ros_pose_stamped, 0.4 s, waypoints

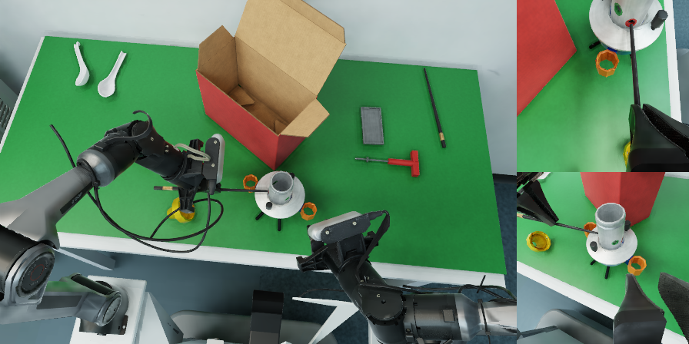R 147 -106 161, 68 34 -65, 40 -91 -5, 29. L 233 106 114, 0 -51 -86, -100 1 0, 5. Camera -30 1 861, 38 2 -93, 7 -100 0
right_pose: {position: {x: 0.1468, y: -0.1061, z: 0.1614}, orientation: {x: -0.892, y: -0.176, z: -0.402, w: 0.109}}
right_gripper: {position: 0.0292}
left_pose: {position: {x: 0.2331, y: 0.1056, z: 0.1142}, orientation: {x: 0.678, y: -0.685, z: 0.188, w: 0.188}}
left_gripper: {position: 0.0053}

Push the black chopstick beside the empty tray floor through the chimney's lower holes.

right_pose: {position: {x: 0.1534, y: -0.1154, z: 0.1622}, orientation: {x: -0.889, y: -0.172, z: -0.416, w: 0.087}}
right_gripper: {position: 0.0304}
left_pose: {position: {x: 0.2339, y: 0.0933, z: 0.1149}, orientation: {x: 0.680, y: -0.684, z: 0.187, w: 0.187}}
left_gripper: {position: 0.0000}
